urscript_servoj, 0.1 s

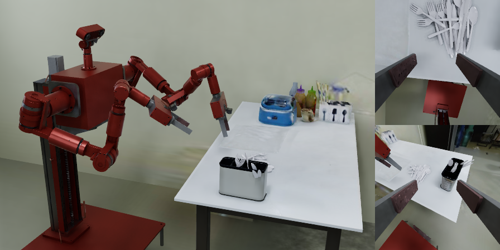R joints 160 -103 -95 -97 15 113 -3, 567 -98 259, 70 41 -58, 50 -87 0, 72. L joints -152 -108 117 -67 -6 117 -45, 626 229 137, 27 5 -96, 20 -98 0, 71. Torso joints 520. Base. Camera 1207 -1613 870, -36 87 -34, 92 39 0
servoj([2.7850, -1.7927, -1.6666, -1.6907, 0.2569, 1.9689, -0.0506]) # right
rq_move(60) # right
servoj([-2.6507, -1.8796, 2.0427, -1.1736, -0.1062, 2.0423, -0.7801]) # left
rq_move(61) # left
set_torso([0.520])
set_base([0.000, 0.000, 0.0000])

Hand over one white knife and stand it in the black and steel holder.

rq_move(62) # right
rq_move(65) # left
set_base([0.010, 0.000, 0.0000])
